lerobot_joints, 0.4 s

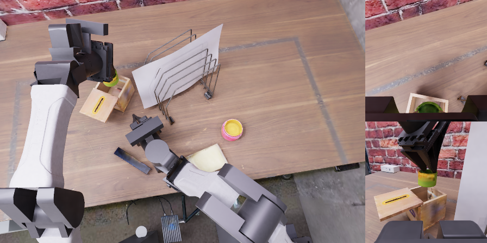R joints 42 126 60 63 19 1, 449 91 75, 91 41 -5, 41 -91 0, 0. L joints -9 135 134 -46 9 9, 575 143 151, 64 -25 -73, -36 -93 1, 33. Camera 166 -21 773, 33 -4 -94, -17 -99 -2
{"right_j1.pos": 42.3, "right_j2.pos": 125.9, "right_j3.pos": 59.8, "right_j4.pos": 63.0, "right_j5.pos": 18.6, "right_j6.pos": 1.0, "right_grip.pos": 0, "left_j1.pos": -8.8, "left_j2.pos": 134.9, "left_j3.pos": 133.7, "left_j4.pos": -46.5, "left_j5.pos": 8.7, "left_j6.pos": 8.8, "left_grip.pos": 44}

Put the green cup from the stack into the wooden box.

{"right_j1.pos": 42.2, "right_j2.pos": 126.1, "right_j3.pos": 59.1, "right_j4.pos": 63.4, "right_j5.pos": 18.5, "right_j6.pos": 0.9, "right_grip.pos": 0, "left_j1.pos": -8.3, "left_j2.pos": 132.5, "left_j3.pos": 122.3, "left_j4.pos": -37.8, "left_j5.pos": 8.8, "left_j6.pos": 9.2, "left_grip.pos": 56}
